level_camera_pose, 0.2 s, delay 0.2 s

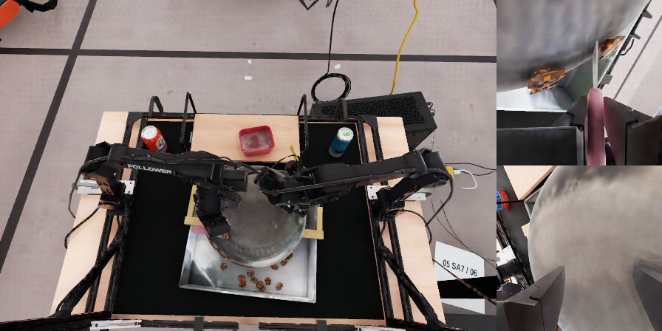R 53 820 276, -50 82 28, 73 57 -37, 50. L -108 840 167, 1 79 -62, 40 -57 -72, 10. Camera 1026, -1 91 41, 100 1 0
R513705319450582528573557463050 L473710292501579438540443428010

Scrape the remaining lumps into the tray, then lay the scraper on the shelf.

R513706319451583527574556463050 L471709291504580441532443424000
